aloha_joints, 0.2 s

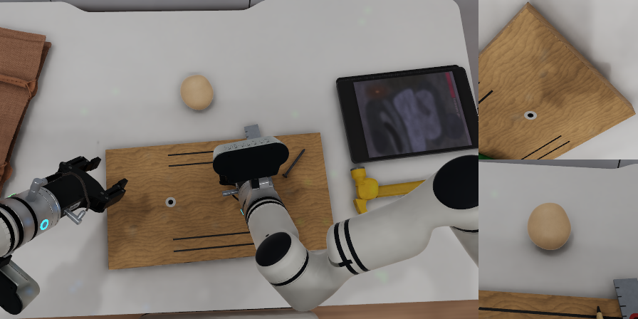R joints 68 110 3 84 13 -66 -60, 366 -26 43, 60 11 -79, 17 -98 0, 19. L joints -30 -56 158 119 -10 -25 115, 320 184 135, 48 -39 -79, 64 77 0, 49. Camera 150 13 853, 26 -4 -97, -3 -100 4
[-0.524, -0.972, 2.763, 2.074, -0.181, -0.444, 2.007, 0.79, 1.179, 1.926, 0.048, 1.474, 0.224, -1.157, -1.051, 0.31]

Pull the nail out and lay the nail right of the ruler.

[-0.524, -0.972, 2.763, 2.074, -0.181, -0.444, 2.007, 0.81, 1.174, 1.832, 0.045, 1.668, 0.212, -1.258, -1.023, 0.36]
